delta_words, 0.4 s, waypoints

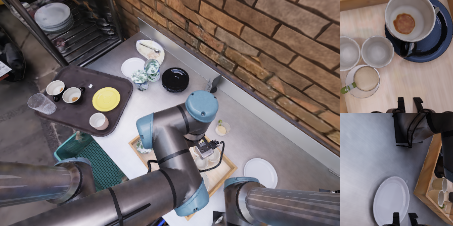R 533 603 -40, -71 67 20, -65 -74 19, 14. L 65 630 124, -4 99 -12, -88 -9 -46, 14. Camera 766, 0 92 40, 100 0 0

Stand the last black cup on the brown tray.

R right 0 tipaway 0 open 1 L right 4 down 30 near 131 tipaway 8 cw 28 tipright 12
